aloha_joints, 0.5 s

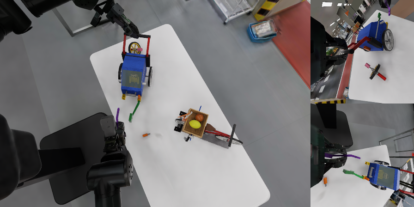R joints -48 -48 71 -128 -52 58 7, 308 -1 105, 8 57 -82, 97 -22 -6, 9. L joints -53 55 -36 -63 -129 -51 52, 587 357 215, 46 -66 -59, 48 74 -47, 16. Camera 449 -166 899, 10 22 -97, 91 -42 0
[-0.917, 0.954, -0.633, -1.103, -2.246, -0.885, 0.913, 0.17, -0.837, -0.839, 1.236, -2.232, -0.914, 1.013, 0.125, 0.10]

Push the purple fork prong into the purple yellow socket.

[-0.917, 0.954, -0.633, -1.103, -2.246, -0.885, 0.913, 0.00, -0.836, -0.691, 1.159, -2.148, -1.022, 1.142, -0.013, 0.00]
